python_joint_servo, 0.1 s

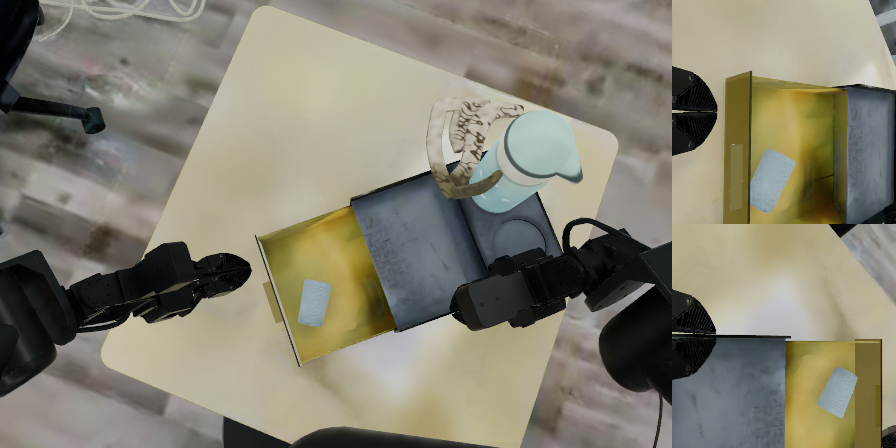R joints 8 -42 33 -115 35 13 72, 210 -125 86, -15 40 -90, 93 36 0, 3. L joints -16 63 -75 -91 27 -8 -14, 259 187 37, 25 -66 -71, -93 -36 1, 0. Camera 162 45 967, 18 0 -98, 3 -100 0
right.servo_j([0.137, -0.730, 0.568, -2.004, 0.603, 0.224, 1.248])
right.gripper.move(0.003)
left.servo_j([-0.287, 1.107, -1.303, -1.592, 0.470, -0.133, -0.239])
left.gripper.move(0.000)

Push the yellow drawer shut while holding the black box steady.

right.gripper.move(0.000)
left.servo_j([-0.307, 1.064, -1.299, -1.607, 0.467, -0.083, -0.232])
